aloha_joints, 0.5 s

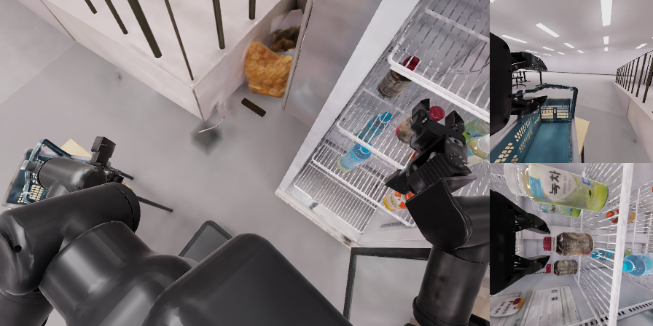R joints -39 -21 27 -105 124 -52 42, 663 -105 405, 92 13 -37, -14 99 0, 57. L joints 50 8 44 -133 50 88 89, -88 626 271, -41 88 -22, 12 -18 -97, 60. Camera 123 51 937, 24 20 -95, 64 -77 0
[0.880, 0.137, 0.770, -2.324, 0.866, 1.538, 1.551, 0.57, -0.679, -0.358, 0.463, -1.833, 2.162, -0.901, 0.726, 0.53]

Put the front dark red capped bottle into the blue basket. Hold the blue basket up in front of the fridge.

[0.985, 0.274, 0.720, -2.170, 0.734, 1.356, 1.345, 0.56, -0.679, -0.358, 0.464, -1.833, 2.161, -0.900, 0.727, 0.53]
